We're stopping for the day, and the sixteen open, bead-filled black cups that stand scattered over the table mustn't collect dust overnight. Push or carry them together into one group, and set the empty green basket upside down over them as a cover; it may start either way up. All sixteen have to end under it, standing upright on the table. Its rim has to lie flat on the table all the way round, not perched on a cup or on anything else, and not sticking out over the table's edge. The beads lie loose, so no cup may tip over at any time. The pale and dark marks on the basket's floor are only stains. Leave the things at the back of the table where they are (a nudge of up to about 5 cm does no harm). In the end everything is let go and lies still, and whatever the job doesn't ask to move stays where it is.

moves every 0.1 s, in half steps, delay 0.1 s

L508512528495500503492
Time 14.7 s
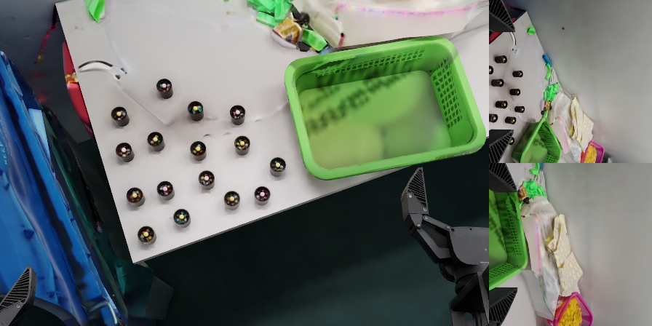C571 R577666310507528596600498494108e570693187 L431665283542527587590501456108e402623148

L514522553489502506492
L522510544493506505494e424510557
L517512545495506505486
L515526557489502506489
L520526566489504508491
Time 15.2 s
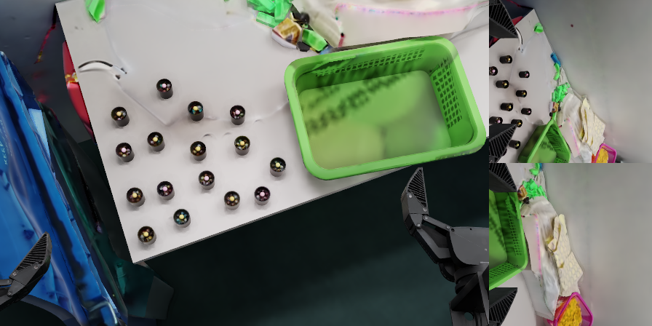C571 R577666310507528596600498494108e570693187 L434672296541537584590500456094e387626162

L516512543493504507500
L512518542493504507488
L514530555489504508488
L518534564489504508490
L511518544493502505500
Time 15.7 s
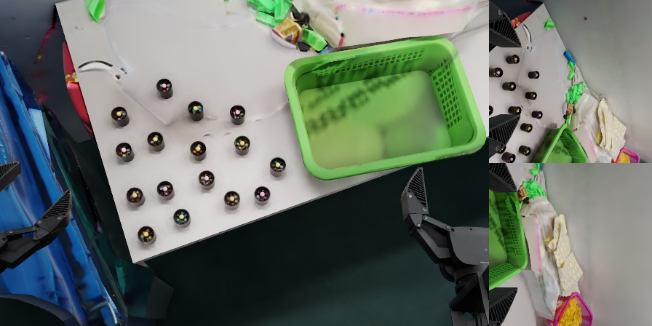C571 R577666310507528596600498494108e570693187 L437678307540547579589502454081e374629182

L512526540491502505487
L513538549487502508488
L518544555484506510491
L510528538491504507500
L509532536491502507485
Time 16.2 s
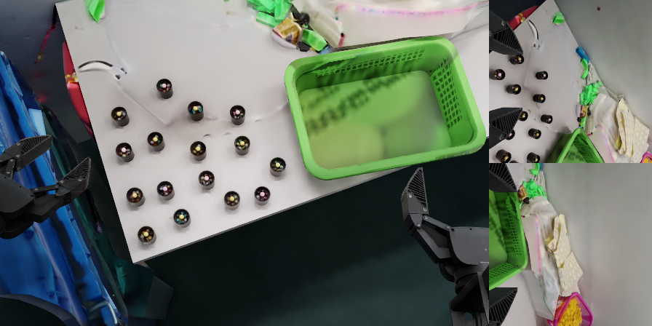C571 R577666310507528596600498494108e570693187 L440687319539557572587502451067e368628207

L512548542485502508486
L515554549484504510489
L507536533489502506500
L506540527489502506485
L507554533484502510485
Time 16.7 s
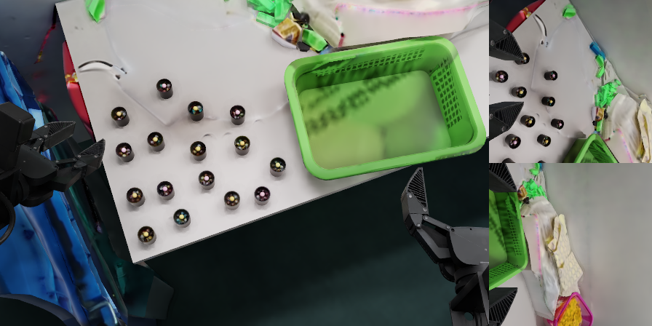C571 R577666310507528596600498494108e570693187 L443697328537567565586502449052e369625226

L510564538482504511489
L504544525489502508500
L503548519489502506500
L503562519485502508500
L506572523482504511500
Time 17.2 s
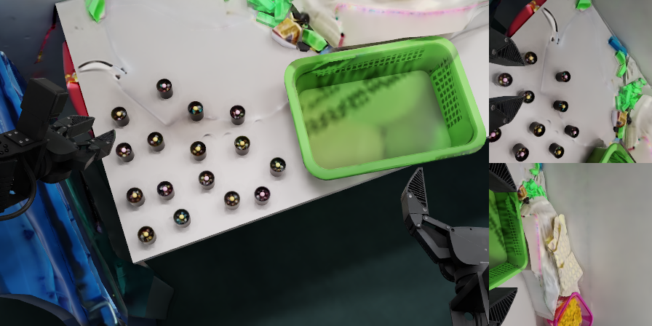C571 R577666310507528596600498494108e570693187 L445712336532578554585501447039e376623244

L504550515487502508500
L502552510487502506500
L499560508485502508500
L501560506486502510500
L501550506489502506500
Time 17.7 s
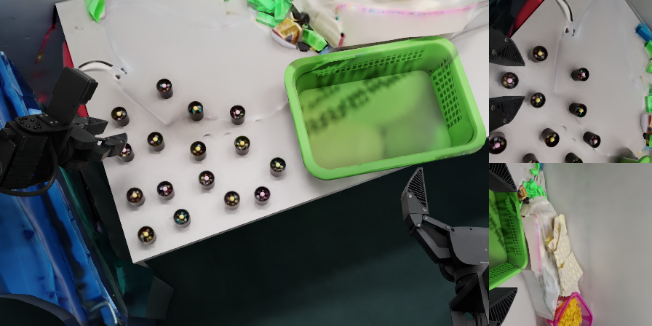C571 R577666310507528596600498494108e570693187 L446726340527586544584501445039e384623258

L500534502491502503500
L496528499493500505500
L498526500493500505500
L502524500495502503500
L500520500
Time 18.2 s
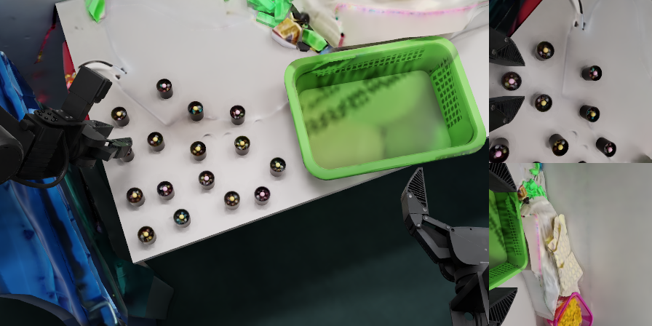C571 R577666310507528596600498494108e570693187 L446732340525589538583500444039e389625263

L498518498496500501500
L498516498
L500512500498500502500
L500514498498502502500
L502514500496502501500
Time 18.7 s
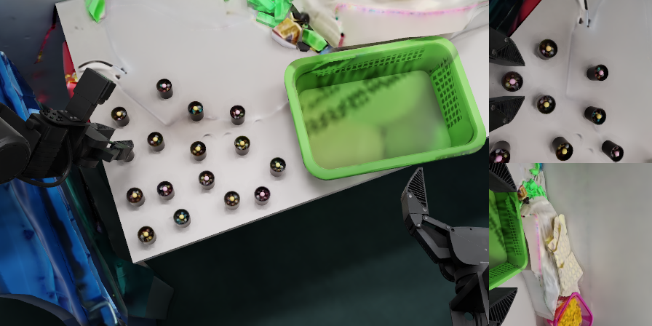C571 R577666310507528596600498494108e570693187 L446736340524590536583500444039e391626265

L500510500
hold
hold
hold
L499530496
L497560495
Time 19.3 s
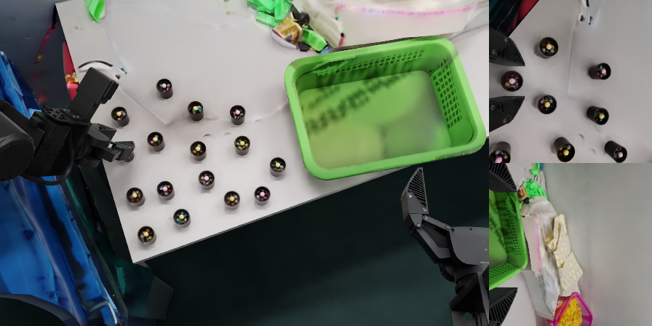C571 R577666310507528596600498494108e570693187 L446738340524590535582500443039e392627267

L495568493
L497552495
L498538500
L498522500500500502477
L498510500500500502477
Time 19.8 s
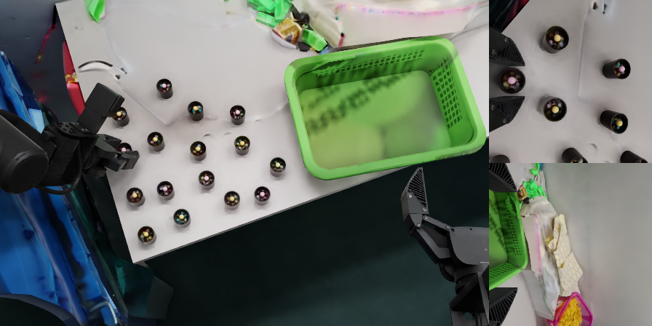C571 R577666310507528596600498494108e570693187 L446751339524591534582500443034e396632269

L526498500502500500482
L553494498502500500490
L553498496500500498490
L533502499500500498490
L508504501500500500514
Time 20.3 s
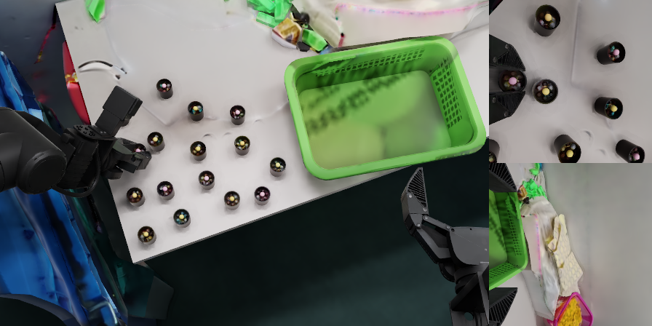C571 R577666310507528596600498494108e570693187 L453751339524591535583500444027e398633270

L504502501500500500511
L502454500500500500509
L502408500
L488422539
L476466563
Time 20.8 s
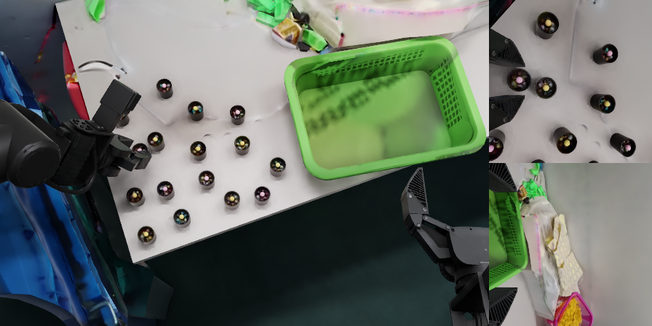C571 R577666310507528596600498494108e570693187 L453740340524591534583499444037e397629270

L470494552
L473496546
L473498542
L473498540
L481500531
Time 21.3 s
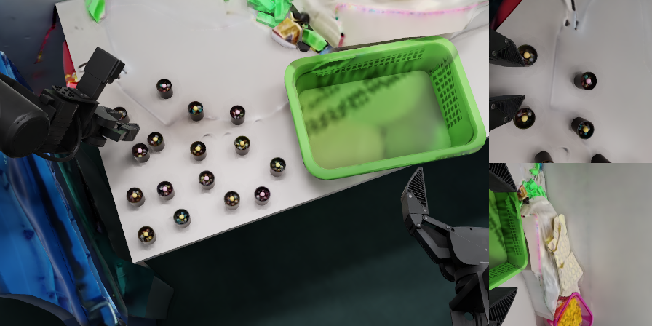C571 R577666310507528596600498494108e570693187 L447739351524591535583500444037e400628272

L487502520
L489500517
L490500515
L490500515
L490502513
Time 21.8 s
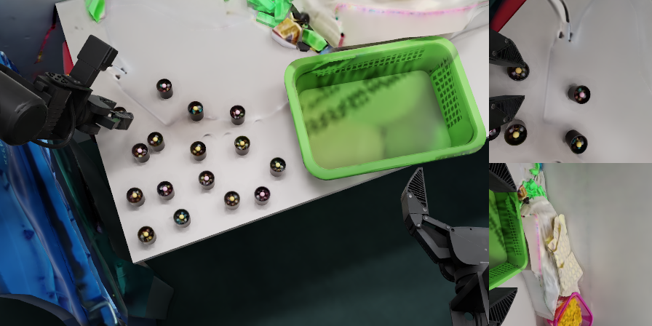C571 R577666310507528596600498494108e570693187 L444739356524591535583500444037e402629274

L492500511
L492500511
L492500511
L493500509
L497500506
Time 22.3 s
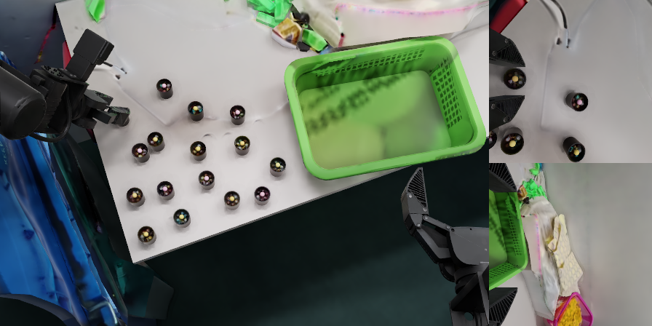C571 R577666310507528596600498494108e570693187 L442739358524591535583500444037e404629275

hold
hold
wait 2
L498530500
L498560502
L499552496
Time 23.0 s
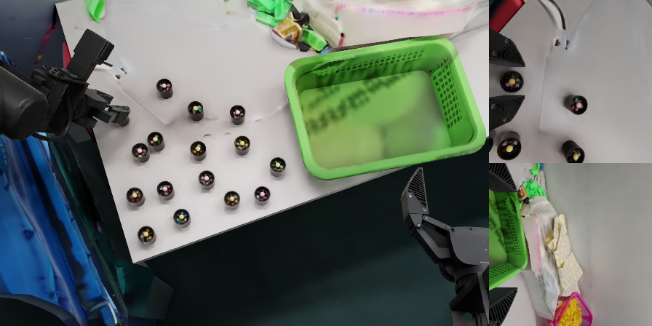C571 R577666310507528596600498494108e570693187 L442743360524590535583500444037e405631275

L497536495
L500528502
L500522500500502500478
L500510500500502500478
L527498494500500500484
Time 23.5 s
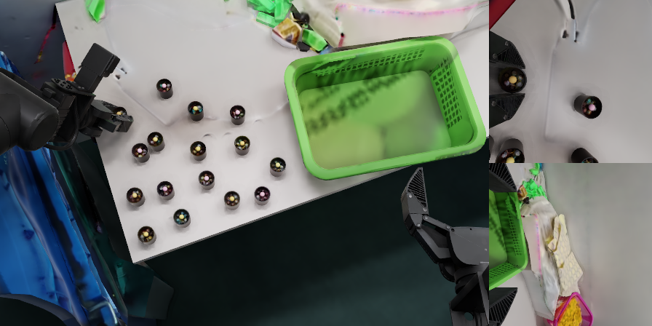C571 R577666310507528596600498494108e570693187 L441751359524591535582500443026e409636276

L557492483500500500491
L555492482500502498491
L531496493500500498491
L514500500
L512502500500500498514
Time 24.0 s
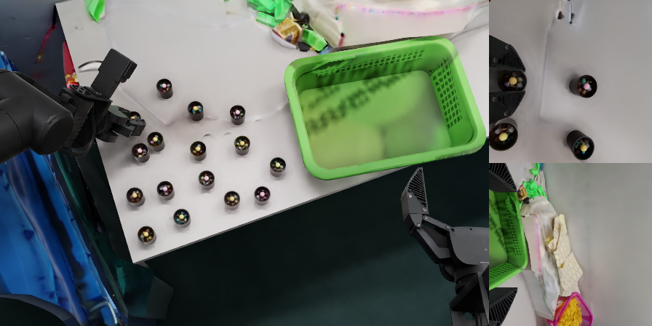C571 R577666310507528596600498494108e570693187 L449751356523591535583501444026e409635277

L508502499500500500512
L504454501500500500510
L502406502
L520420538509500493500
L543466561514500490500
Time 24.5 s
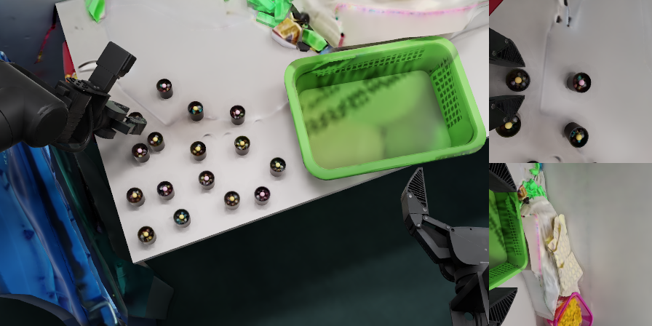C571 R577666310507528596600498494108e570693187 L450742357523591535582500443037e407632276

L536498542509500493500
L527500537509500495500
L524498540509500493500
L529498537507500493500
L520498529507500497500
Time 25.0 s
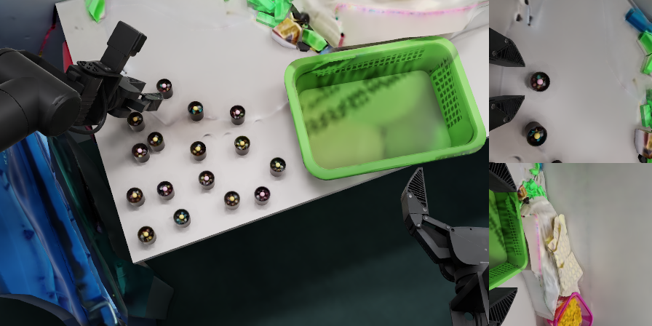C571 R577666310507528596600498494108e570693187 L459740368529585543582500443037e413634279

L513498520
L512498516503500496500
L512498516503498496500
L510498516505498497500
L512496514
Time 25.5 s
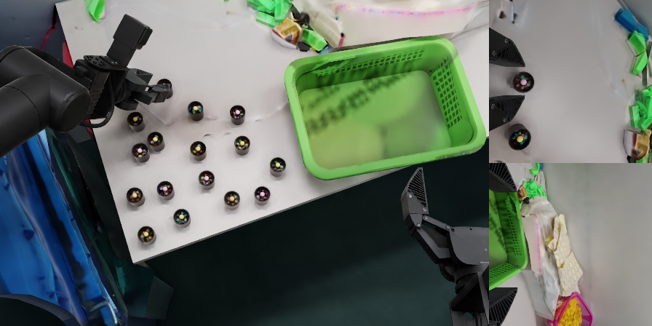C571 R577666310507528596600498494108e570693187 L462740372531583546582500443037e417636280

L508498511
L510496512502500498500
L508498511
L507498509502500498500
L505498505
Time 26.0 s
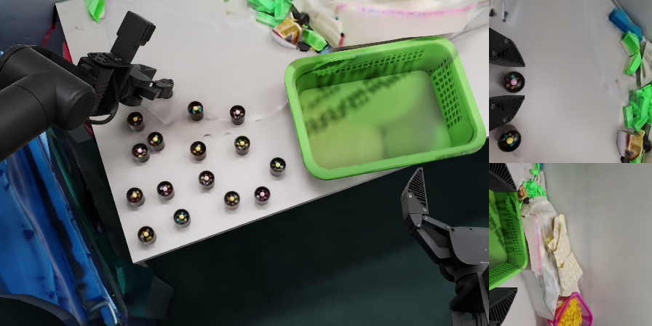C571 R577666310507528596600498494108e570693187 L463740375532583547583500444037e419637280

L504498503
L502496502
L502496502
L502496502
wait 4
L500530502
L501560504
L501552496
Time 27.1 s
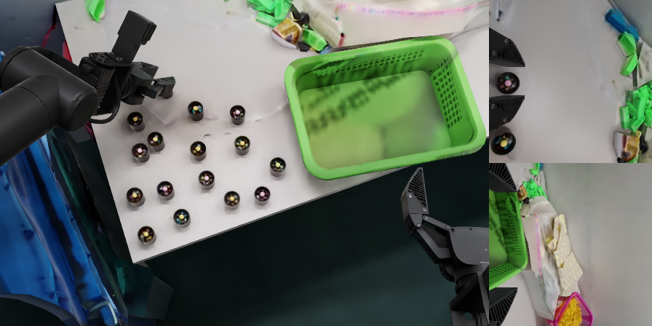C571 R577666310507528596600498494108e570693187 L464742376532582548583500444037e420639280

L497536493
L496530499
L501528494500500500478
L501516494500500500478
L503502478500500500484
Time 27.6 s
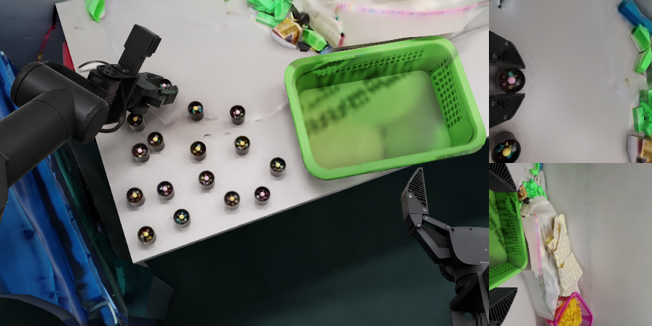C571 R577666310507528596600498494108e570693187 L464750376532582548583500444030e424645280

L508496459498500500490
L515498442498502500490
L522498437498502498490
L525500433
L522498435
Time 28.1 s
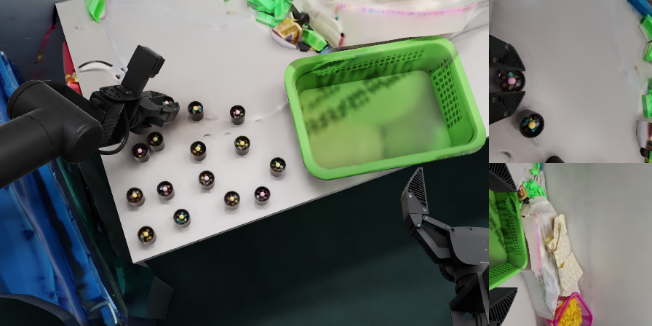C571 R577666310507528596600498494108e570693187 L467750363532582548583501444027e414642277

L517502454
L510506473
L504506488500500500514
L501506494500500500512
L501460496498500500509
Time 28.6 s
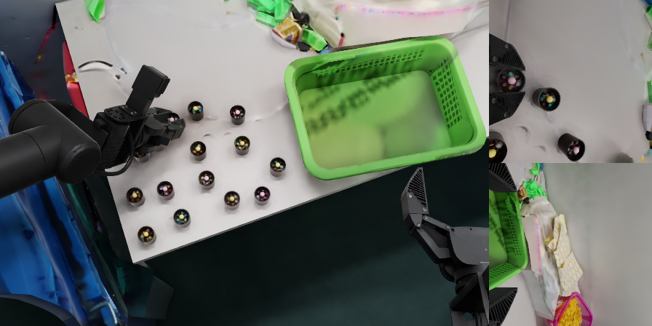C571 R577666310507528596600498494108e570693187 L469750357533582548582500443035e408640275

L499412496
L491426478500500502500
L481472451495500503500
L473504425491500505500
L481502453493500503500
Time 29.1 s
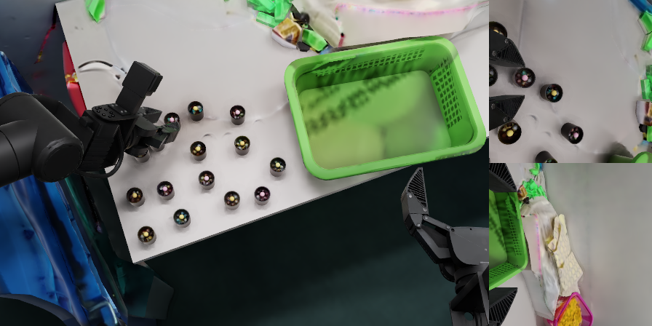C571 R577666310507528596600498494108e570693187 L465739348530584546583501444037e400633271

L483502451493500503500
L477502440493500503500
L469506426491500505500
L481504453493500503500
L485502453493500503500
